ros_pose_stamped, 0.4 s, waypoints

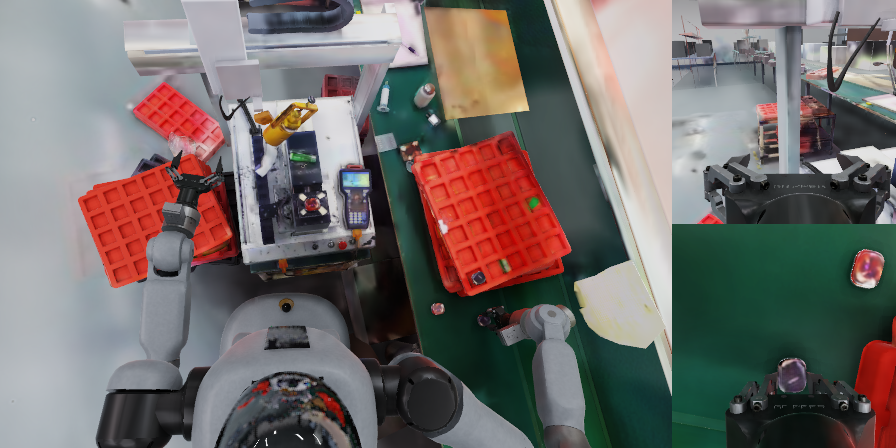R 72 -629 18, 0 0 -100, 94 35 0, 34. L 549 230 173, 96 -13 -26, -14 -99 -1, 102. Camera 156 4 1161, 19 -14 -97, -2 -99 13
right_pose: {position: {x: 0.0719, y: -0.6293, z: 0.0178}, orientation: {x: -0.568, y: -0.823, z: 0.000, w: 0.002}}
right_gripper: {position: 0.0342}
left_pose: {position: {x: 0.5486, y: 0.2302, z: 0.1734}, orientation: {x: 0.793, y: -0.058, z: 0.606, w: 0.038}}
left_gripper: {position: 0.1018}

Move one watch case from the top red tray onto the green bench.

right_pose: {position: {x: 0.0729, y: -0.6313, z: 0.0137}, orientation: {x: -0.568, y: -0.823, z: 0.001, w: 0.001}}
right_gripper: {position: 0.0222}
